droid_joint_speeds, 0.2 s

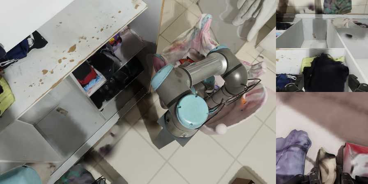R joints -12 29 69 -194 -106 -113, -33 -705 -773, -29 -5 -96, -17 99 0, 35. L joints 73 -126 113 -103 -81 -15, 377 320 298, 45 3 -89, -2 100 2, 88. Camera 13 18 907, 21 -21 -95, -71 -71 0

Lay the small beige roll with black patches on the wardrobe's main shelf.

[0.04, -0.14, 0.21, -0.06, 0.00, 0.04, 1.00, 0.00, 0.00, 0.00, 0.00, 0.00, 0.00, 0.00]
